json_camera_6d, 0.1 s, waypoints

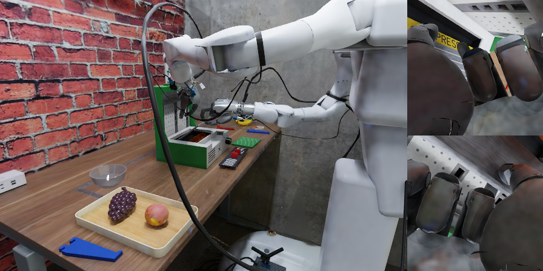R 3 -63 1096, -75 58 31, 61 79 -2, 5, tips -13 -149 241, -13 -161 241, -3 -137 150, 18 -140 143, 34 -152 127. L -89 -87 1064, -49 70 52, 41 -34 85, 28, tips -45 147 237, -45 184 237, -19 146 142, 0 150 132, 19 159 122. Camera 418, 0 -96 -28
{"right": {"position": [0.003, -0.063, 1.096], "rotation": [0.264, -0.173, 0.949, 0.607, 0.794, -0.024], "gripper": 0.005, "thumb": [-0.013, -0.149, 0.241], "index": [-0.013, -0.161, 0.241], "middle": [-0.003, -0.137, 0.150], "ring": [0.018, -0.140, 0.143], "little": [0.034, -0.152, 0.127]}, "left": {"position": [-0.089, -0.087, 1.064], "rotation": [-0.766, -0.631, 0.124, 0.414, -0.337, 0.845], "gripper": 0.028, "thumb": [-0.045, 0.147, 0.237], "index": [-0.045, 0.184, 0.237], "middle": [-0.019, 0.146, 0.142], "ring": [0.000, 0.150, 0.132], "little": [0.019, 0.159, 0.122]}}

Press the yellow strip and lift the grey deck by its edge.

{"right": {"position": [0.024, -0.081, 1.084], "rotation": [0.269, -0.157, 0.950, 0.589, 0.808, -0.033], "gripper": 0.000, "thumb": [-0.013, -0.149, 0.241], "index": [-0.013, -0.160, 0.241], "middle": [-0.003, -0.137, 0.150], "ring": [0.018, -0.140, 0.143], "little": [0.034, -0.152, 0.127]}, "left": {"position": [-0.089, -0.087, 1.064], "rotation": [-0.765, -0.632, 0.122, 0.414, -0.338, 0.845], "gripper": 0.029, "thumb": [-0.045, 0.147, 0.237], "index": [-0.045, 0.184, 0.237], "middle": [-0.019, 0.146, 0.142], "ring": [0.000, 0.150, 0.132], "little": [0.019, 0.159, 0.122]}}
